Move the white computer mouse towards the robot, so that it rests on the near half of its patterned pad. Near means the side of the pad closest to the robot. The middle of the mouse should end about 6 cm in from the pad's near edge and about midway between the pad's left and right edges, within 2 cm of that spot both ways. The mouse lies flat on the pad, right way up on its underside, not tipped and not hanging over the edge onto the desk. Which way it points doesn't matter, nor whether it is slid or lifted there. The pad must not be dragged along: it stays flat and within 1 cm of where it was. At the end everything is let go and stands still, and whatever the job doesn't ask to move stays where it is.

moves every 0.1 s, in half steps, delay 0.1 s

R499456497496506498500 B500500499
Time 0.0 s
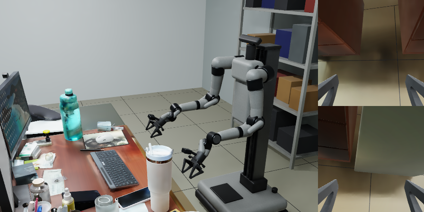C520 R481740751427566485462479590089e594687785 L535741621438567460463520591089e639687676

R500414489491512496500
R492380484486516498500
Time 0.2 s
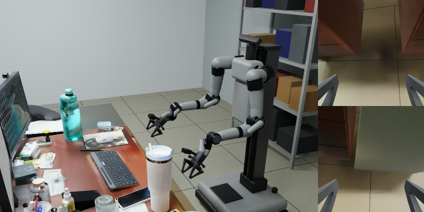C520 R482734752428568487466481592089e594687784 L535741621438567460463520591089e639687676

R492384482486516496500
R494388484488516497500e485496446
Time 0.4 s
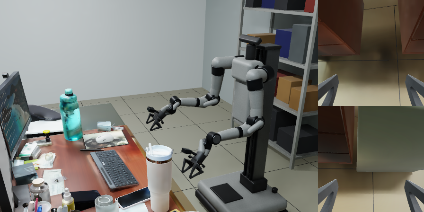C520 R481722751428569489472486595089e593687781 L535741621438567460463520591089e639687676

R494386482488516497500e482492434
R494384478486514496500
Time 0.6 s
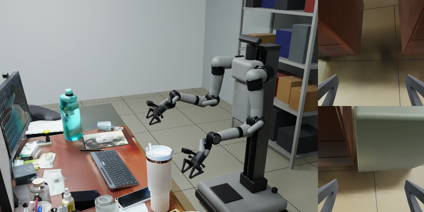C520 R481712750429570491478489597089e591686776 L535741621438567460463520591089e638687676

R493382480486514496500
R491380485487516499500
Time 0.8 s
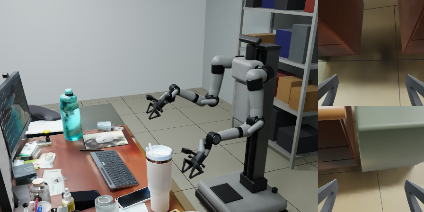C520 R481701749430571492483494598089e588684770 L535741621438567460463520591089e638687676

R492380482487516499500
R495426485491508501500e478472448
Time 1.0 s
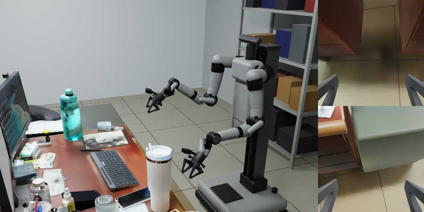C520 R480693748430571493487497599089e585682766 L535741621438567460463520591089e639687676

R496468490e494488474
R502502494
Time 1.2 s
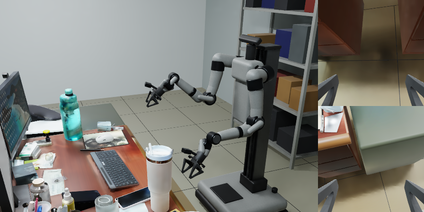C520 R479685748429570494490499600089e583679761 L535741621438567460463520591089e639687676

R504508495
R503504497
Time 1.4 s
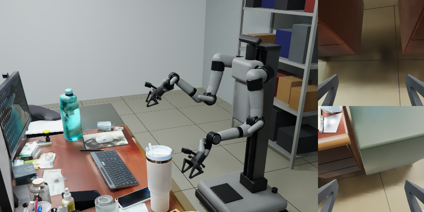C520 R479685748429570494490499600089e583679760 L535741621438567460463520591089e639687676

R503504497
R502502496
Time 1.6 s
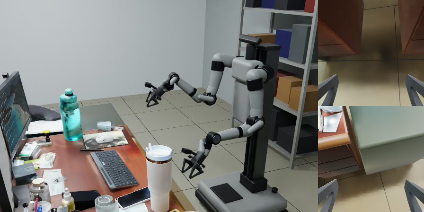C520 R479686748429570494490499600089e583679760 L535741621438567460463520591089e639687676

hold
hold
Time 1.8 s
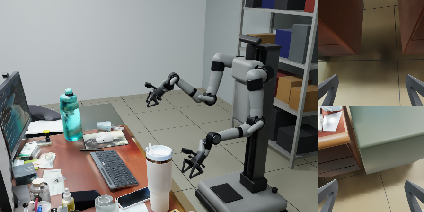C520 R480686747429571494490499600089e583679760 L535741621438567460463520591089e638687676

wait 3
B505500503
B510500507
B515500511
B518500512
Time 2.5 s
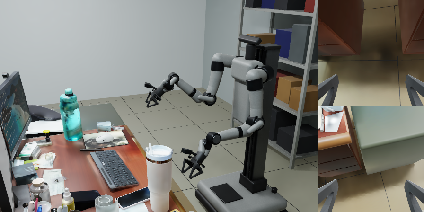C520 R478686745430571493489499599089e582679759 L535741619438567459462520590089e638687675

B519499513
B519499513
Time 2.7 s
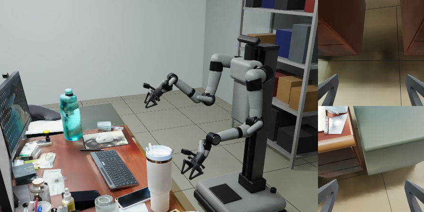C520 R476686742430571492488500599089e580679758 L534741617439567458461520590089e636687674

B519499513
B519499512
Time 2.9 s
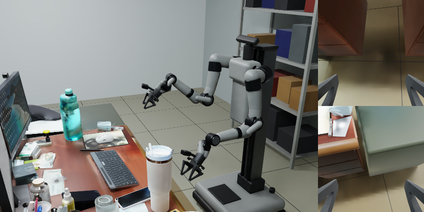C520 R474686740430571491487500599089e578679756 L534741615439567458460520589089e635687673

B518499512
B518499512
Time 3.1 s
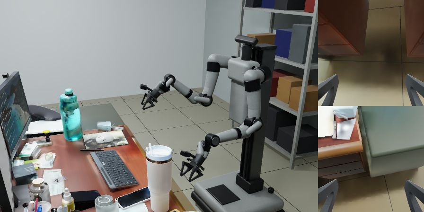C520 R472686737430571490485500599089e575679754 L534741613440567457459520589089e634687672

B518499513
B519499513
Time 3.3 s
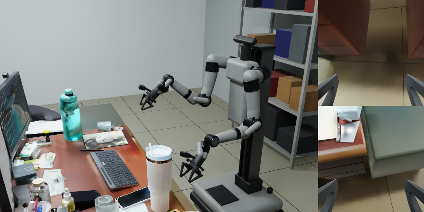C520 R470686734430571489484500599089e573679753 L533741610440567456457520588089e633687672

B519499513
B519499513
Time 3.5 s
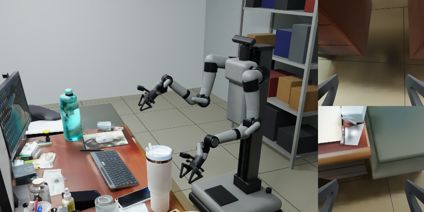C520 R467686730430571488483500598089e570679750 L533741607441567455456520588089e631687670

B519499512
B519500512
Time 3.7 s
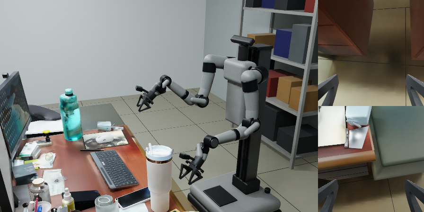C520 R466686727430571487482500598089e568679749 L532741606442567454455520587089e630687670

B519500512
B519500513
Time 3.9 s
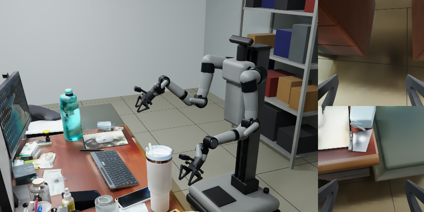C520 R463686723430571486480500598089e565679747 L531741603442567454454520586089e629687668

B519500513
B519500513
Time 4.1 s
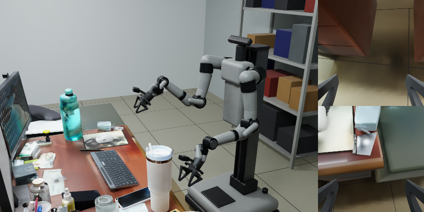C520 R462686721431571485479500598089e564679745 L531741601443567453453520586089e628687667

B519500513
B519500512
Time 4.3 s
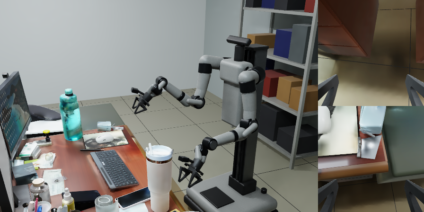C520 R459686717431571484477500597089e561679743 L531741598444567452451520585089e626687666

B519500512
B518500512
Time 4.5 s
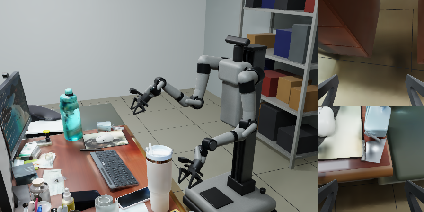C520 R458686714431571484476500597089e559679741 L531741596444567451451520585089e625687665

B518500513
B518500513
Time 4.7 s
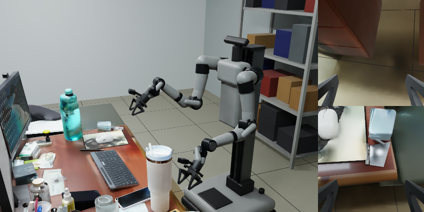C520 R456686710431571482475500597089e556679739 L530741594445567451449520584089e624687664

B519501513
B519501513
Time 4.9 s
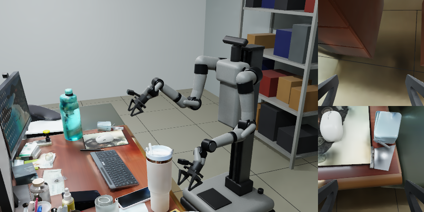C520 R454686707432571481473500596089e554679737 L530741591446567450448520583089e623687663

B519501512
B519500513
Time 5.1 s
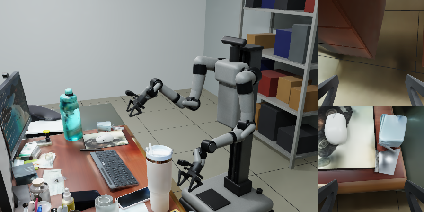C520 R452686703432571481472500596089e552679735 L530741589446567449447520582089e621687662

B519500513
B519500513
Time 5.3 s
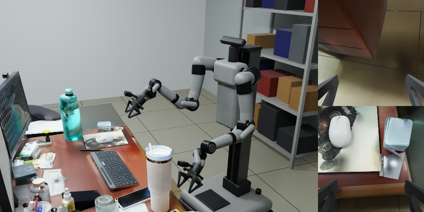C520 R451686700432571480471500596089e550679733 L530741586447567448446520582089e620687660

B519500513
B519500512
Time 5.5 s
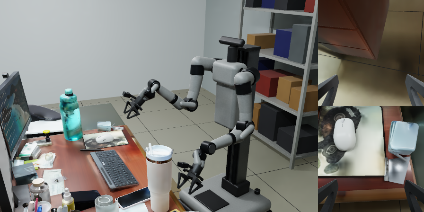C520 R449686697432571479470500595089e548679731 L530741584447567448445520581089e619687659

B519500512
B519500512
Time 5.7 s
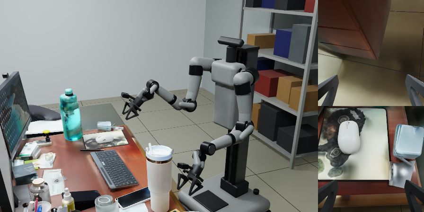C520 R447686693433571478468500595089e546679728 L530741581448567447444520580089e618687658

B519500513
B519500513
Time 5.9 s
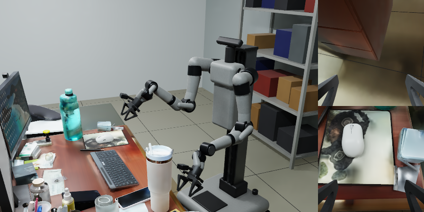C520 R446686690433571477467500595089e544679727 L529741580449567446443520580089e617687657

B519500513
B519500513
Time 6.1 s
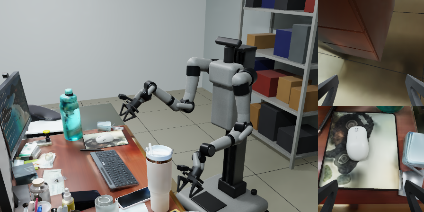C520 R444686686433571476466500594089e542679724 L529741577450567446442520579089e616687655

B519500512
B514501508
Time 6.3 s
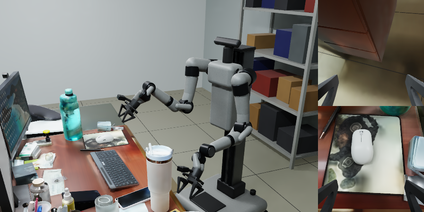C520 R443686683434571475465500594089e540679722 L529741575450567445441520578089e615687655

B509501505
hold
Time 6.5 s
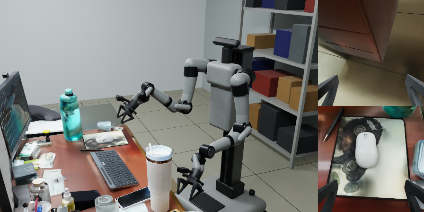C520 R442686680434571475464500593089e539679720 L529741573451567445440520577089e614687653

hold
hold
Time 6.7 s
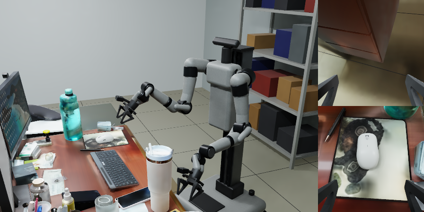C520 R442686679434571475464500593089e538679720 L529741572451567444440520577089e614687653

hold
R480520490
R462540478501498498500
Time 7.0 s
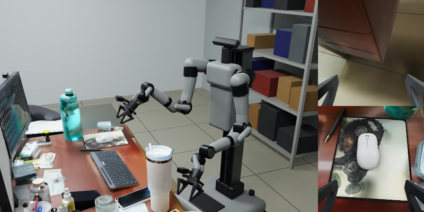C520 R441687679434571475464499593089e538679720 L529741572451567444440520577089e614687653

R460542476
R455534480499496502500
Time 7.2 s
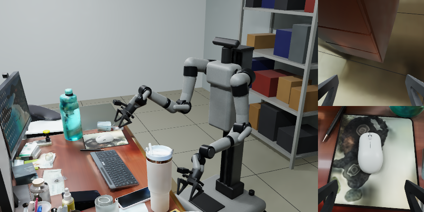C520 R437694676436572474462500593089e536677719 L529741572451567444440520577089e614687653

R450534476
R457538484500498500500e482476484
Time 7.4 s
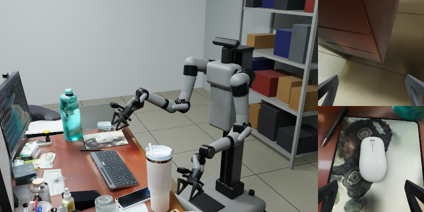C520 R432697673435571472461500592089e534676718 L529741572451567444440520577089e614687653

R464532484e485476480
R468520483
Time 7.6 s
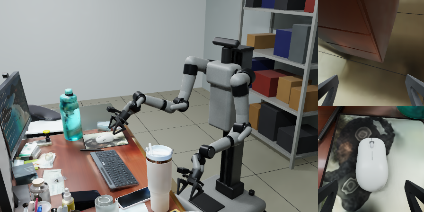C520 R429701673436572473461500592089e533673717 L529741572451567444440520577089e614687653

R474518482
R479516488
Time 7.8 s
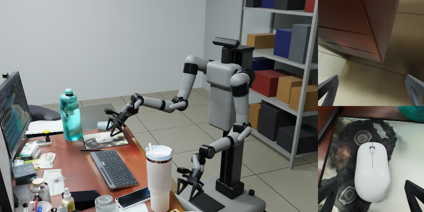C520 R426704670436571472460500592089e531671716 L529741572451567444440520577089e614687653

R482512491
R485508490
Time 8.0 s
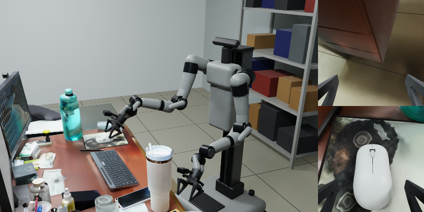C520 R425705670436572472460500592089e530670715 L529741572451567444440520577089e614687653

R489504494
R489504494
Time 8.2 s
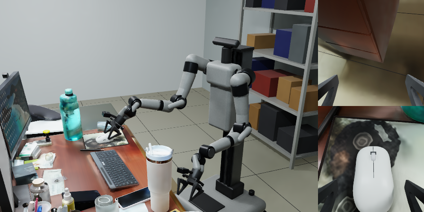C520 R424706669436572472460500592089e529669715 L529741572451567444440520577089e614687653

R489506494
R489506494
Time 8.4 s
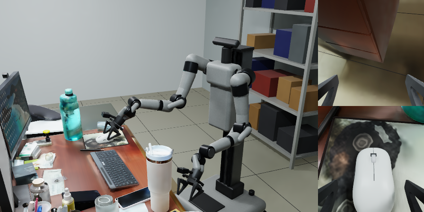C520 R423707669436571472460500592089e529668715 L529741572451567444440520577089e614687653

R488506496
R492502497
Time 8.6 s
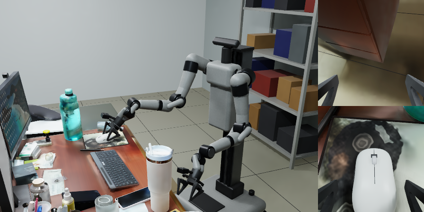C520 R422708668436571472460500592089e528667714 L529741572451567444440520577089e614687653

R496498499
R497496500
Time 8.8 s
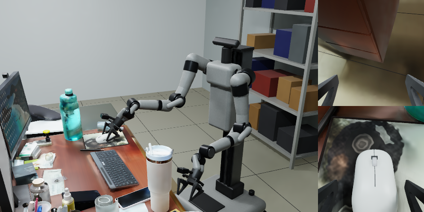C520 R422709668436572472460500592089e527666714 L529741572451567444440520577089e614687653

R497496500
R497496500
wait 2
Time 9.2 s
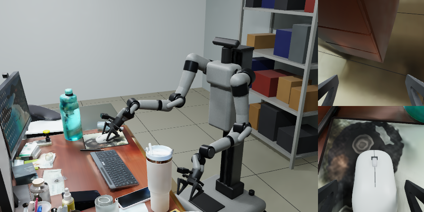C520 R421708668436571472460500592089e527666714 L529741572451567444440520577089e614687653

hold
hold
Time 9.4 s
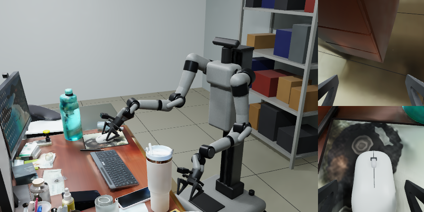C520 R421708668436571472460500592089e527666714 L529741572451567444440520577089e614687653

hold
R500500500500498500495
R500500500500498500495
R500500500502500501490
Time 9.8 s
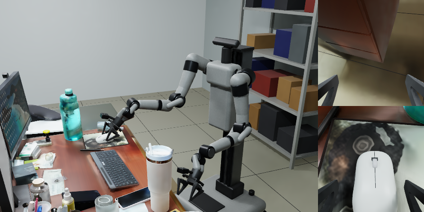C520 R421708668436571471460501592086e527666714 L529741572451567444440520577089e614687653

R500502503503500500490
R499500502500500500490
